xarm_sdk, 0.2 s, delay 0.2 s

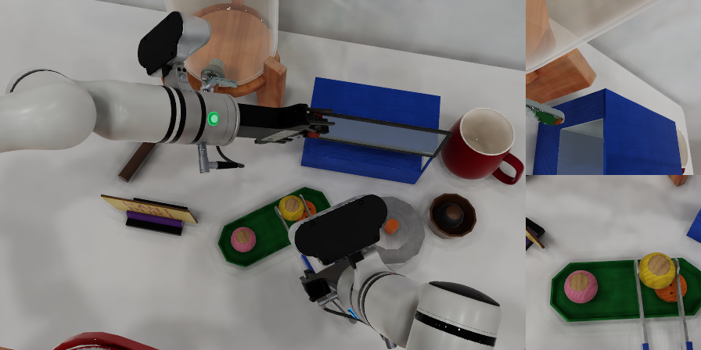R 283 -93 55, 33 21 -92, 54 -84 0, 39. L 433 -51 169, 33 -74 -58, -4 -63 78, 15. Camera 115 -27 754, 39 5 -92, 12 -99 0
right.set_servo_cartesian([282.8, -92.5, 55.5, 179.8, -23.2, 32.7])
right.set_gripper_position(563)
left.set_servo_cartesian([433.2, -51.0, 169.2, 126.8, -13.6, 13.7])
left.set_gripper_position(221)

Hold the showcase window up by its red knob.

right.set_servo_cartesian([272.4, -81.0, 49.9, 180.0, -24.1, 35.0])
right.set_gripper_position(480)
left.set_servo_cartesian([433.2, -51.0, 169.2, 126.8, -13.6, 13.8])
left.set_gripper_position(97)
